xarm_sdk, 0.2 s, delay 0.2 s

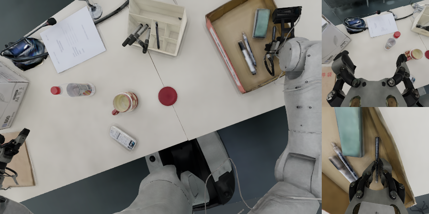R 384 -622 18, 31 -17 -94, -39 -92 4, 8. L 459 348 319, 78 -20 -59, -26 -96 -2, 120. Camera 349 -298 771, -3 24 -97, -39 -90 -21
right.set_servo_cartesian([384.1, -621.7, 18.4, 177.6, -20.6, -21.8])
right.set_gripper_position(58)
left.set_servo_cartesian([459.2, 347.6, 319.0, -178.1, -54.0, -16.8])
left.set_gripper_position(850)

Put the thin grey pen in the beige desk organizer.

right.set_servo_cartesian([390.9, -601.0, 67.3, 176.9, -25.5, -21.6])
right.set_gripper_position(0)
